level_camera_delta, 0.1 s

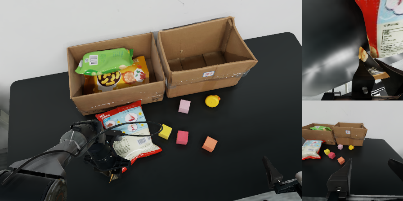R 346 606 143, -19 38 91, 97 -5 23, 100. L -117 766 132, 17 94 -28, 96 -22 -16, 32. Camera 800, 0 89 45, 100 0 0

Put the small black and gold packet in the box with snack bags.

R500500500 L502501499500499499487
